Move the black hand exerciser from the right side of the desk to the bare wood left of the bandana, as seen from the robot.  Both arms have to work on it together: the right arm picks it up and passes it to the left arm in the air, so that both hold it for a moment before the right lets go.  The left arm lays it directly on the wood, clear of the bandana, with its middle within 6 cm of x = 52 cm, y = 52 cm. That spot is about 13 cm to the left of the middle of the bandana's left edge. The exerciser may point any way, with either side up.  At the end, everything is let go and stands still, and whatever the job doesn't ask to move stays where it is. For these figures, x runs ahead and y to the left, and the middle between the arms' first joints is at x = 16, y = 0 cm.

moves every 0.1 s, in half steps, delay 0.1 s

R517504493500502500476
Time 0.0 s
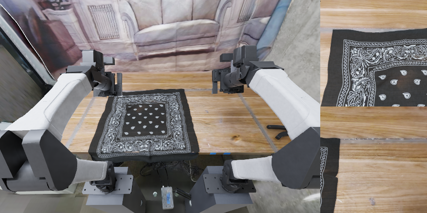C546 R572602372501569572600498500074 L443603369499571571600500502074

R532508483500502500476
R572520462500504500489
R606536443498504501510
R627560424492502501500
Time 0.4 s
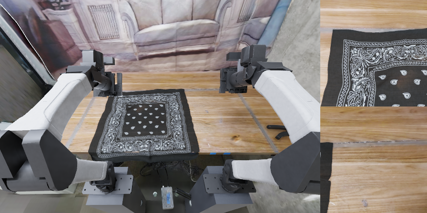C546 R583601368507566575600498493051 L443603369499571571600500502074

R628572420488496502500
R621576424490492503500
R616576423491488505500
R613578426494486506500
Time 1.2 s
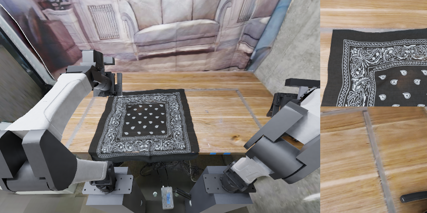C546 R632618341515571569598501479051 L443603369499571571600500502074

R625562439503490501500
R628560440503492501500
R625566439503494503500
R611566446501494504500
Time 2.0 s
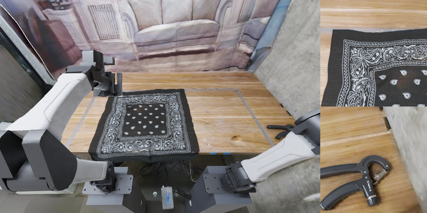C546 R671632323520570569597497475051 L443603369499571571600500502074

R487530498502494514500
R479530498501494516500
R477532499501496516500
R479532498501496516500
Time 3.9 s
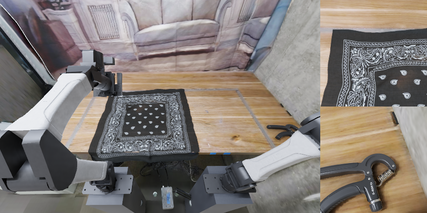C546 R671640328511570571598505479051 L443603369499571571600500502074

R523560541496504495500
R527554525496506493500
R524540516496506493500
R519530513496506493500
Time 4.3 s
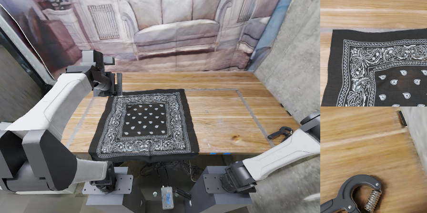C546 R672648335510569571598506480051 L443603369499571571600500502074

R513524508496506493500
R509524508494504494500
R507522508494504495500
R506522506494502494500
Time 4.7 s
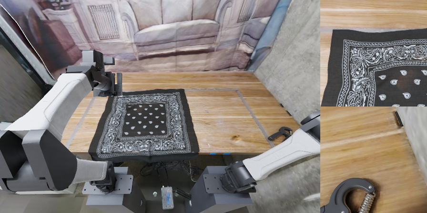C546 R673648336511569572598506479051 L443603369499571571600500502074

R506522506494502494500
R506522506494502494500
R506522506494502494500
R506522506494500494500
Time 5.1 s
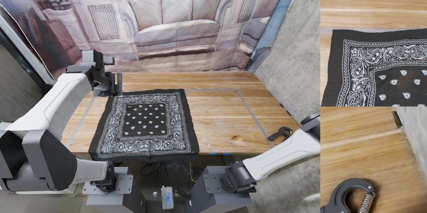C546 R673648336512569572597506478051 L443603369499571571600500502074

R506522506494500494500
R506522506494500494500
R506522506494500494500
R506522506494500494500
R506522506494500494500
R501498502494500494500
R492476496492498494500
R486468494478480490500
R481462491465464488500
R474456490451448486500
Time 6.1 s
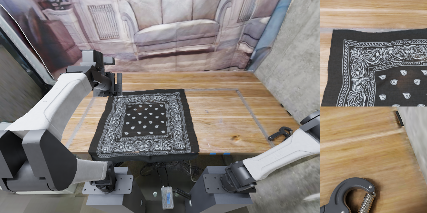C546 R673648336510571570598504482051 L443603369499571571600500502074

R472460486445438486500
R466478477440434490500
R457496470436432495500
R456500461434432496500
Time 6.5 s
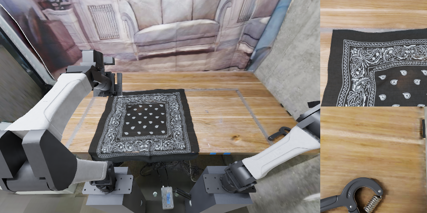C546 R671641337499586551599493515051 L443603369499571571600500502074

R462494460433432494500
R482490464441438493500
R502490468447444492500
R512492471460458494500
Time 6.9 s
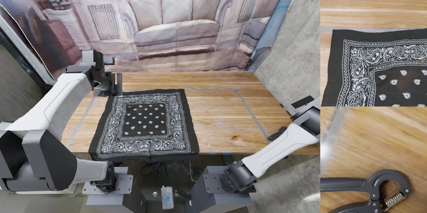C546 R667641336490596527590497543051 L443603369499571571600500502074

R510494472467470496500
R503490478479480498500
R503486484487488498500
R502486493491492497500
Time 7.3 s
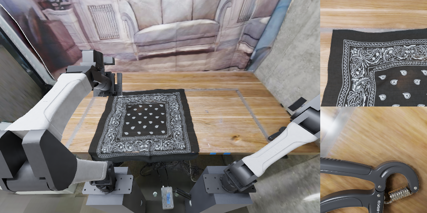C546 R668642333488598513583503556051 L443603369499571571600500502074

R501486496493494498500
R503486497495496497500
R504486499497496497500
R503490501
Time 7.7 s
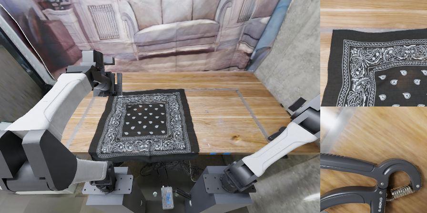C546 R669641332488599511582503557051 L443603369499571571600500502074

R500494500
R500496500
hold
hold
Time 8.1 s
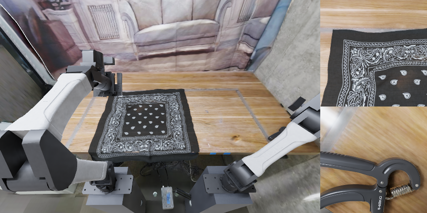C546 R668641332489599510581504558051 L443603369499571571600500502074

hold
R505510503
R506522505
R506542506
R507562508
R507574508
R504574507
R507558508
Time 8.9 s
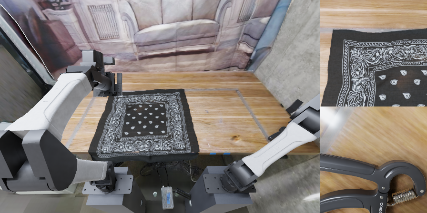C546 R668647332487599509581506558051 L443603369499571571600500502074

R509542510
R509530510503502495500
R506528506
R503526503
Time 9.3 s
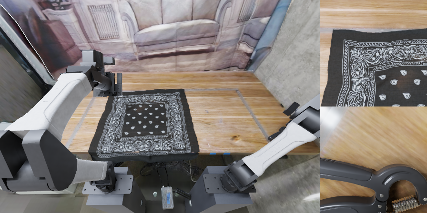C546 R669649333488599509581504558051 L443603369499571571600500502074

R501526502
R501524502
R501524502
R498520501
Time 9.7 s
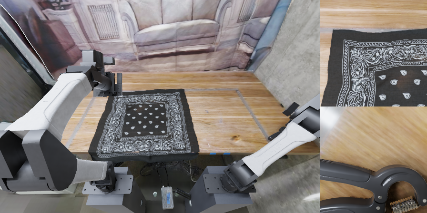C546 R669651333489599510581504558051 L443603369499571571600500502074

R501514502
R501506502
hold
hold
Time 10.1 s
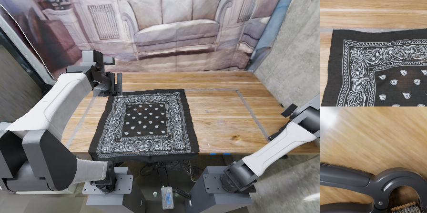C546 R669653334489599510581503558051 L443603369499571571600500502074

hold
hold
R497500499498500501460
R497498499498500501460
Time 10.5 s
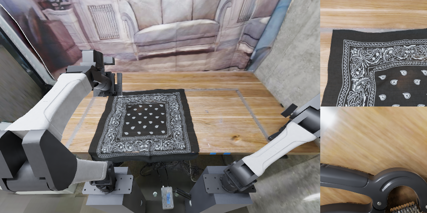C546 R669653334489599510582503558038 L443603369499571571600500502074

R499498498500500500462
R500498500500500500482
R500498500500500500483
R500498500500500500482
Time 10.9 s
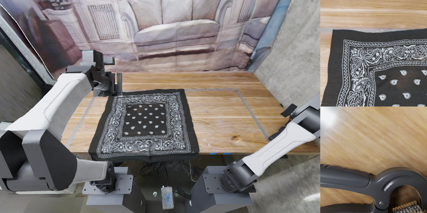C546 R669653334489599509582503558018 L443603369499571571600500502074

R496482501 L502500499500502500477
R492468502 L503502497500502500477
R459438509 L511504494502506499489
R423410516 L516504491502510499509
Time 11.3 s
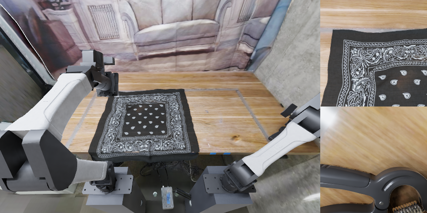C546 R669653334489599509582504557018 L443603369499570571600500502054

R380394525 L527510485502518499500
R350382529504498499490 L534518481499522498500
R341392527 L542530474497528499500
R340410524506500498490 L547538468497532499500
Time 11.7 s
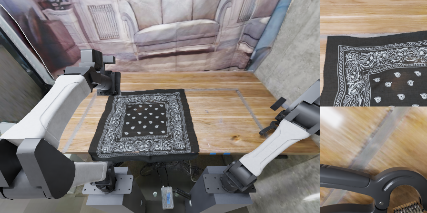C546 R649642339489599507579504561018 L447601367505567574600499494050

R339432522504500499490 L552540467499536498500
R337446520503500501490 L556536465499540498500
R337450520503502501490 L557534467501540497500
R341452521504502499490 L559534467502542499500
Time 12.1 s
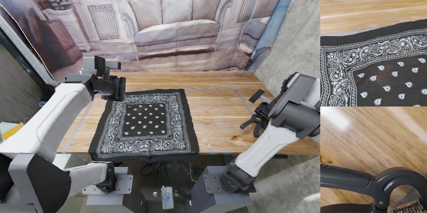C546 R622636344488599505575505566018 L454603363518565573597498478050

R342456519506504498490 L558536465502542499500
R341460515506504498490 L558536465500542500500
R343464514506504498490 L556536465501540497500
R345466516506506500490 L558536465501540497500
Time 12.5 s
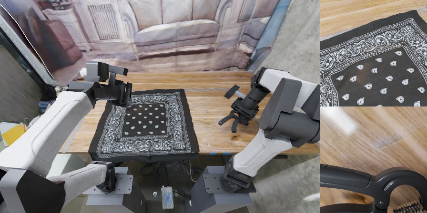C546 R595632349488599504571505571018 L462605358533563571591498459050

R348470517506506500490 L557538463501540497500
R350472516506508500490 L558536465502540499500
R350472516506508500490 L552534467502538499500
R350472523508510499490 L549534468500536500500
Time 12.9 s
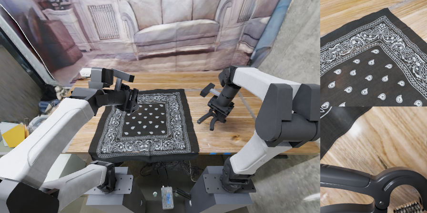C546 R569631351489599501566506575018 L470608353547560565582498443050

R349472533511510501490 L543532470500532500500
R346472543511510503490 L540532473500530500500
R346476543511510503490 L534532475500526500500
R346476543511510503490 L530532476498524501500
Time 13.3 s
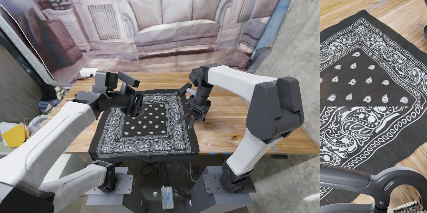C546 R544630354491600501563505577018 L476609350556558559573498432050

R361476538509510503490 L525532479498520501500
R378476532510510505490 L521530481498518501500
R419476522508510504490 L514530483496514501500
R447476513505510503490 L510528486496510501500
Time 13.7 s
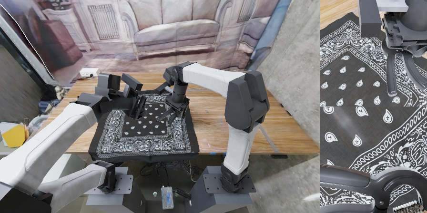C546 R524630358490599504563503578018 L479610348560557556568499427050

R475476508503508501490 L507526487496508501500
R491476505503506501490 L507528487497506503500
R501476502 L505528488495506504500
R502476499 L503528489495504504500
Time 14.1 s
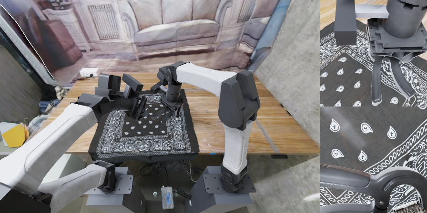C546 R519630359490599506565502576018 L480610348562556555566499425050

R500476500 L499528492495504504500
R501476502 L499528492494502502500
R501480502 L499524492494502502500
R501486502 L501516496
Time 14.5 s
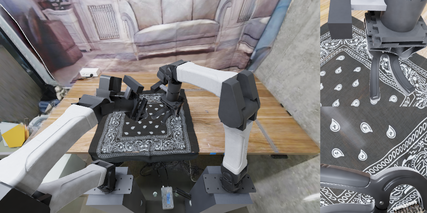C546 R519629360490599506566502575018 L479612347562558553566498425050

R502492499 L501504497
R502494499
R501494502
R501496502
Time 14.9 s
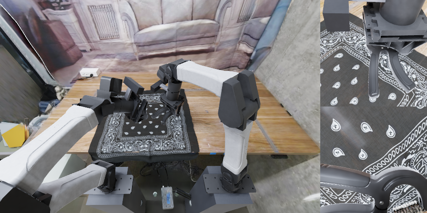C546 R519628359490599505566502575018 L480613347562558553566498425050

R501496502
R499496503
R499496503
R498496501
R499496503
R499496503
R499496503
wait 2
L512512513
L526522523
L548542546
L559552565501494502500
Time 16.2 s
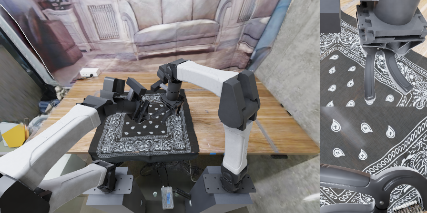C546 R519628359490599506566502575018 L484616348564559549562497422050

L554548571504490501500
L546534571508486499500
L530514560511486496500
L520502550511486496500
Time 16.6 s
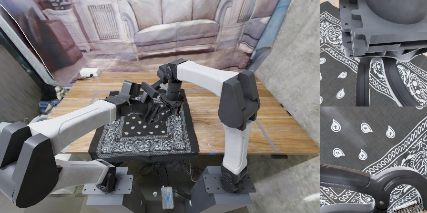C546 R519628359490599506566502575018 L493626355564561547561497421050

L508496537508488498500
L502496525506488498500
L497496518502490499500
L497496516502490499500
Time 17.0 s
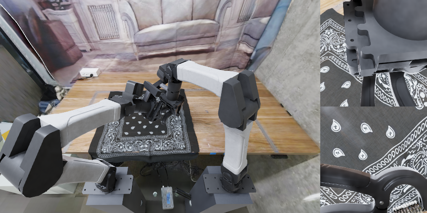C546 R519628359490599506566502575018 L494625358564559550562499422050

L495498512500492500500
L495498512500492500500
L495498510500492500500
L497498509
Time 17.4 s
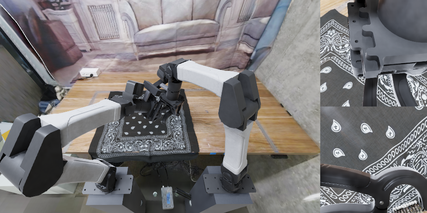C546 R519628359490599506566502575018 L494626358562559551564498423050

L498496507
L499496504
L501496502
L501496502
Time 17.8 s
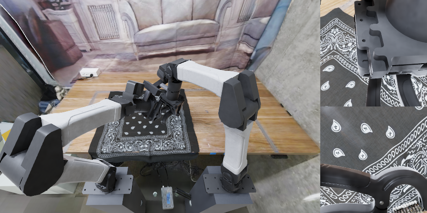C546 R519628359490599506566502575018 L494626359561559552566498425050

L501496502
L501496502
L501496502
L503496501
L503496501
L503496501
L501496502
L501496502502502499460
L501496502502502499460
L503496501502502499462
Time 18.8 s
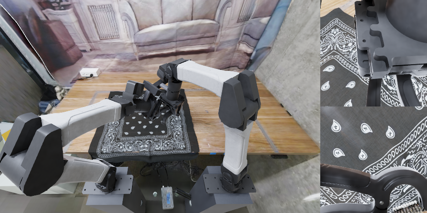C546 R519628359490599506566502575018 L494626359561559553566499425017

L502496499500502500483
L502498499500502500484
L502498499500502500484
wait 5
R500502500500500500518
R499502498500500500518
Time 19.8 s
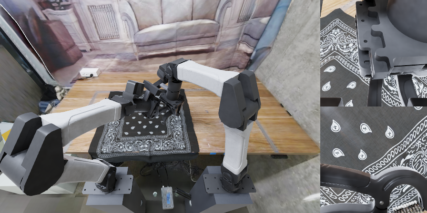C546 R519627360490599506566502575018 L494626359561559553566499425016

R499502498500500500518
hold
R501504497 L501496502
R501506497 L501496502
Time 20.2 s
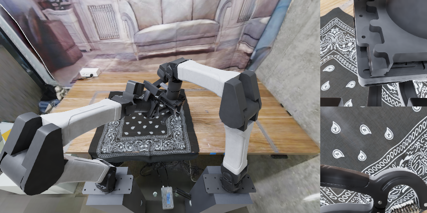C546 R519627360490599507566501575036 L494626359561560552565499424016

R512498490
R519492481
R549474468504508505515 L483500505502496499490
R575464453509518510515 L465500509502494499490
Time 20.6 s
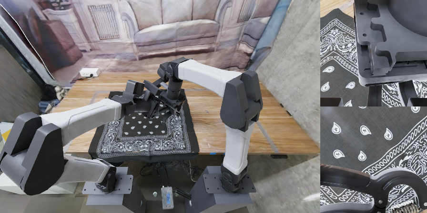C546 R520625359488599510566501575044 L494625359562559552565499424016

R604458457518532517507 L416500518500484500490
R611456473527544525500 L371500524500474500490
R598468492527542525500 L334502519500462500490
R578480502522534522500 L324504508500458500490
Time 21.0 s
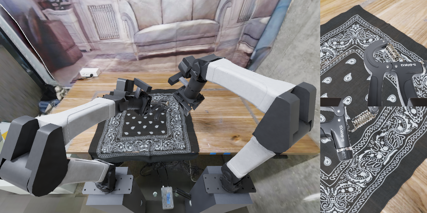C546 R539614353482594529580498560051 L476624366553558562576499435016

R547498508509520516500 L323516491498456501490
R527512506501510510500 L326528482494454500490
R509522501494502506500 L329534477492450501490
R502526493493498504500 L331534476493446498490
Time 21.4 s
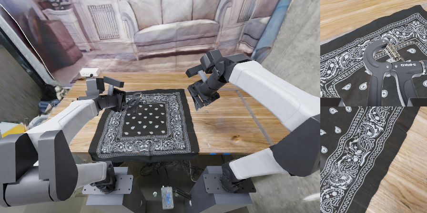C546 R546610355479590539586498550051 L445623368532557576592500461016

R499524490490496503500 L333534475495446497490
R499524490492496502500 L333538475495444497490
R499524492492496501500 L332544480495446497490
R501524491492496501500 L328540486497448499490
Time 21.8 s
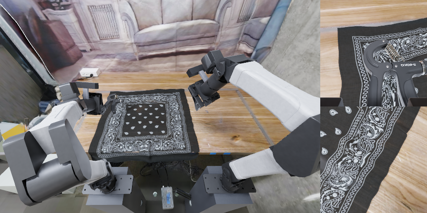C546 R546611355478590539586500550051 L417627365507560580600497493016

R501520491492496501500 L327532490503452503490
R501514496494498500500 L325522497508456506490
R499508498 L341520500510464512490
R499506498 L355526500510470512490
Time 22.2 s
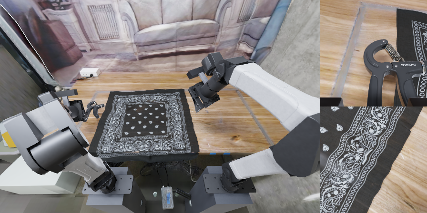C546 R546612354477590537586501551051 L391636361488563577598494519016

R499506498 L390540497510482512490
R499506498 L415550496509492510490
R499506498 L446548500509498510490
R499506498 L468546504509502510490
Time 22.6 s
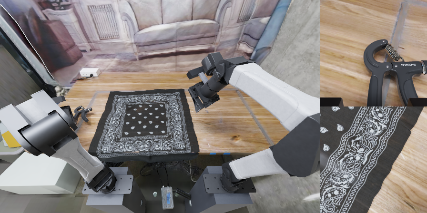C546 R546612354477590536586501551051 L377645359481563576596495528016

R499506498 L483532507507502510490
R501504497 L494526502507502508490
L501522496
L506520492
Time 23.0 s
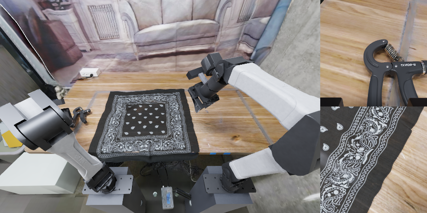C546 R546613354477591536586501551051 L374647361479559578596498527016

L506520492
L508520491
L509522489
L511522488
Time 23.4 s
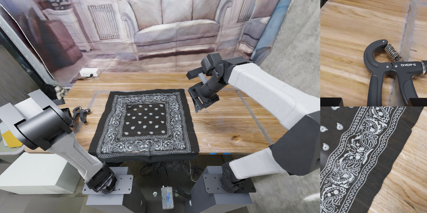C546 R546613354477591535586501551051 L374647362479558578596499527016

L509518489
L504510492
hold
L496498501
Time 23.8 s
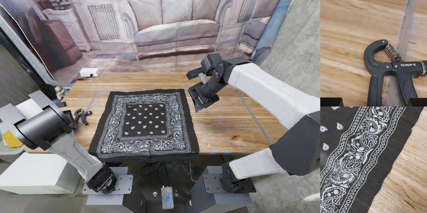C546 R546613354477591535586501551051 L375650360480559578596498527016

hold
hold
hold
hold
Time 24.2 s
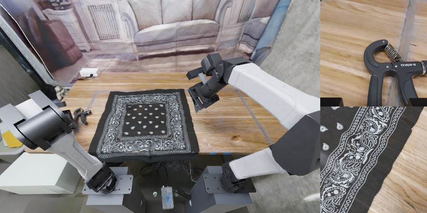C546 R546613354477591535586501551051 L375650360479559578596498527016

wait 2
L502502499499500498520
L502502499499500498520
L502502499499500498519
L501504497
L501504496
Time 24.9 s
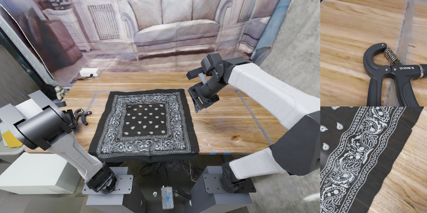C546 R546613354477591535586501551051 L375649361480558579596498526036

L501504496
L501504496
L501504496
L503490491497498499515
L505476484497498499515
L511438463497498499508
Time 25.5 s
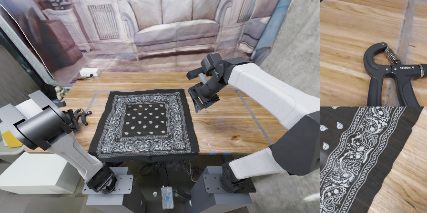C546 R546613354477591535586502551051 L375650360480559578596497527053

L515400447
L519380440
L523384440
L523418455500506500500
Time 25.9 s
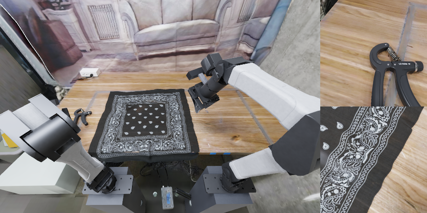C546 R546613354477591535586502551051 L376638352477558578595499530051

L526446464497508497500
L523470480496508495500
L518478492499506496500
L510476499
